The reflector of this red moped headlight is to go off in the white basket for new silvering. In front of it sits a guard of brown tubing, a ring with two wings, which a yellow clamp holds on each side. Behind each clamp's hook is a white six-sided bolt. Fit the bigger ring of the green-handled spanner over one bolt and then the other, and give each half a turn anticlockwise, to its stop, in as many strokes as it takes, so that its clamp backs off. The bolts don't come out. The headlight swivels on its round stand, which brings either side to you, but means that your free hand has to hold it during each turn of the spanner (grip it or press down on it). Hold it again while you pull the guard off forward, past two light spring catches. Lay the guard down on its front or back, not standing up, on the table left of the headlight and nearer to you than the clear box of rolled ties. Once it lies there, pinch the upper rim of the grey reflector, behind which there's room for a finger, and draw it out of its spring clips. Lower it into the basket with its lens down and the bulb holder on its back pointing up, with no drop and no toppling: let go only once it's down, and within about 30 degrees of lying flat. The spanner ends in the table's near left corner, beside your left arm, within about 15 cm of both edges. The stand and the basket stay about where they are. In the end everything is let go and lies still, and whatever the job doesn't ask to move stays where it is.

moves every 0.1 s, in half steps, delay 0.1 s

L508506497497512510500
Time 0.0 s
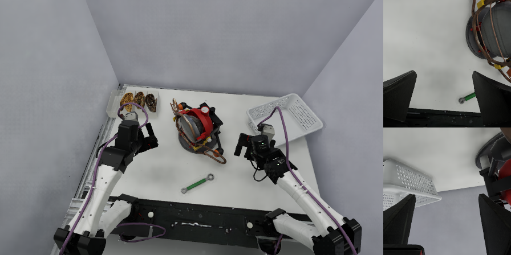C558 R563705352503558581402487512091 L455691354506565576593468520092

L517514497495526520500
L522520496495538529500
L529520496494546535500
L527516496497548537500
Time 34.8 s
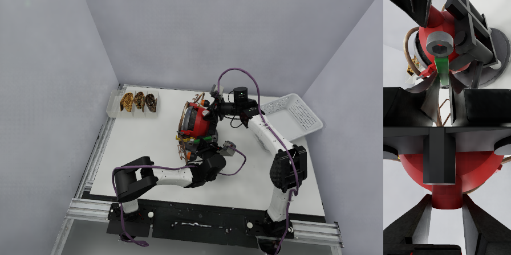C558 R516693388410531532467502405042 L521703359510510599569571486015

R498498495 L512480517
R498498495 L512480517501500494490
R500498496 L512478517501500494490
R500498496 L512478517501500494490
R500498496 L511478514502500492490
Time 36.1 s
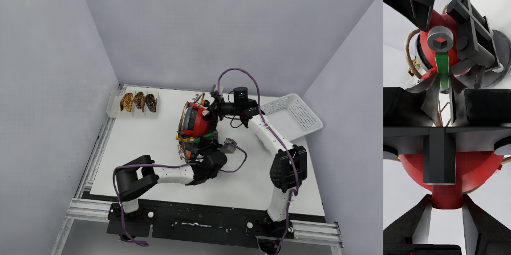C558 R516693388410531532467502405042 L521701362509510599569571487015

R500498496 L505492498
R500498496 L504494497
R500498496 L500500496
R500498496 L495506493
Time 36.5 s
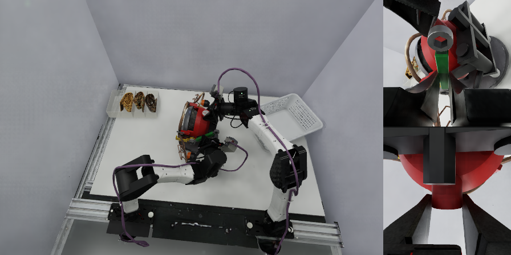C558 R516693388410531532467502406042 L523700363511508599571569486015

R500498496 L493506492
R498498495 L493504492
R498498495 L495506493
R498498495 L494506495
R500498496 L493506496
R500498496 L493506496
R500498496 L494506495503502504490
R500498496 L493504492505506503490
R500498496 L495504488508510502490
R500498496 L499502488509512500490
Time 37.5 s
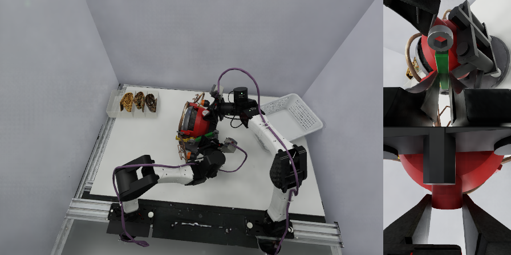C558 R516693388410531532467502406042 L522700362513506599571569486015

R500498496 L501500489510512498490
R500498496 L503500490510512498490
R498498495 L503500495510512498490
R498498495 L504500497507510499490
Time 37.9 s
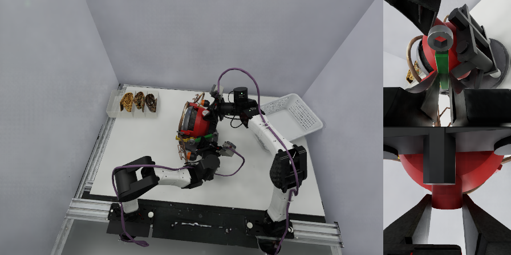C558 R516693388410531532467502406042 L522700360518501598571569486015

R500498496 L506500505504508500490
R500498496 L506500510502506501490
R500498496 L506500510
R498498495 L507502508
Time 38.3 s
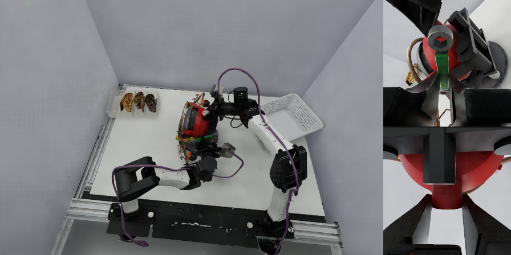C558 R516693388410531532467502406042 L522700360520499598571569486015

R500498496 L507502508
R500498496 L507502508
R500498496 L507502508
R500498496 L507502508
R498498495 L505502507
R500498496 L505502507
R500498496 L505502507
R500498496 L504502504
R498498495 L504500504
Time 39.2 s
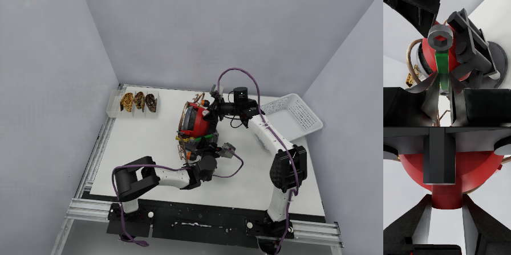C558 R516693388410531532467502406042 L522700361521500598570570485015

R500498496
R500498496
R500498496 L500498496
R498498495 L500498496
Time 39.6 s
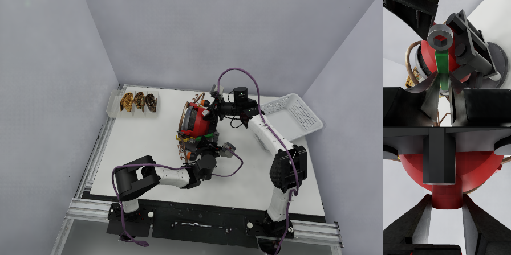C558 R516693388410531532467502406042 L523700361522500597570570484015

R498498495 L500498496
R498498495 L500498496
R500498496
R500498496
R500498496 L488490501498500481490
R500498496 L481484502497502465490
R500498496 L471478504493502452490
R498498495 L465474503490504444490
R498498495 L462476504488504440490
R498498495 L462478504485504441490
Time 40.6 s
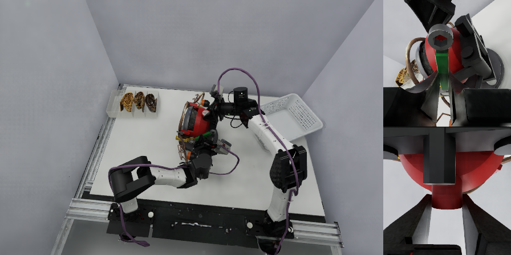C558 R516693388410531532467502406042 L519697362522497598582554483015

R500498496 L459480506485502436490
R500498496 L456482507483502436490
R500498496 L453486508484502434490
R500498496 L453488508484502434490
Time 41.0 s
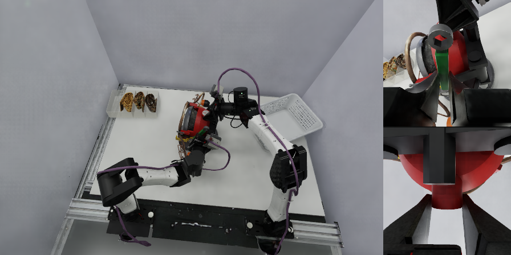C558 R516693388410531532467502406042 L514694363522498598593531480015

R500498496 L453492508484502434490
R500498496 L453496508483502436490
R500498496 L453500508483500436490
R498498495 L453504508481500435490
